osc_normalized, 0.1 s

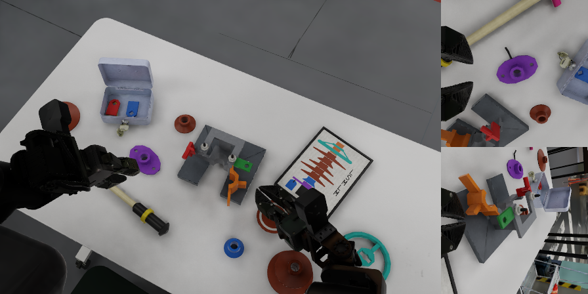R 502 -125 63, 38 80 -47, 90 -43 0, 5. L 379 140 100, 41 -18 -89, 68 -59 43, 27. Camera 157 -213 954, 40 22 -89, 49 -87 0

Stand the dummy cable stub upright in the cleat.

[0.000, 0.000, 0.000, 0.000, 0.000, 0.000, 0.90, -0.038, 0.051, -0.019, -0.092, 0.118, 0.124, 0.24]
